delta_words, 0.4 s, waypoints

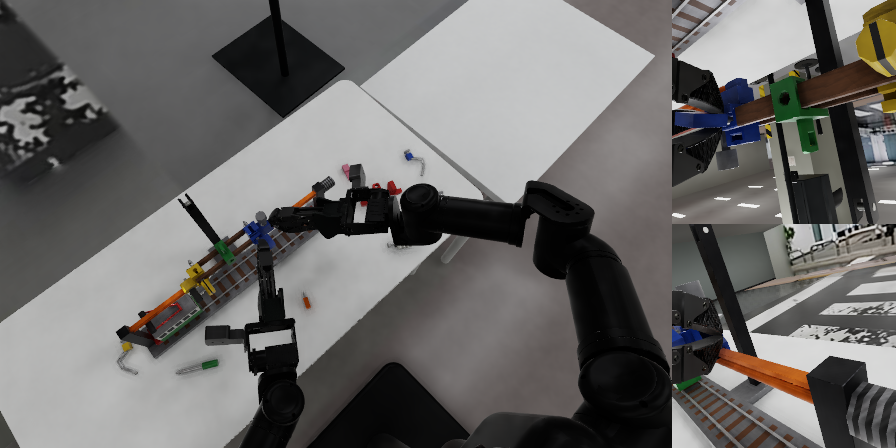R -144 884 380, -93 36 9, 32 90 -28, 0. L -168 880 316, -20 10 97, 23 -96 14, 12. Camera 1053, 0 92 39, 100 0 0

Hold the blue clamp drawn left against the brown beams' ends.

R left 3 up 1 near 4 ccw 1 L left 1 up 2 tipnear 11 ccw 1 tipleft 14 close 12
